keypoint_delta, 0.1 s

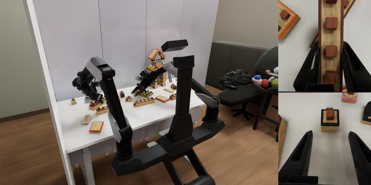R -37 560 1221, -76 50 -42, -48 1 88, 50. L -259 517 997, 29 79 53, 88 -1 -47, 31. Camera 613, 0 41 91, 100 0 0

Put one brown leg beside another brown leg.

R500500500502500496498500504 L511499505488502500547501476
